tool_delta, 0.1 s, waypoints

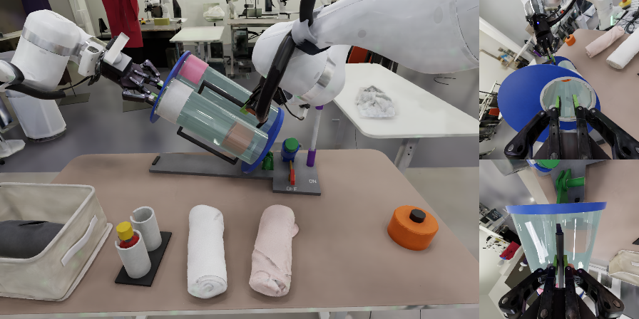R 14 311 713, -52 71 47, -33 35 -88, 15. L -224 275 733, 85 52 -9, -38 49 -78, 30. Camera 568, -1 57 82, 100 2 0

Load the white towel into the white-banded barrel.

R499500499499500500485 L500501489499501499500
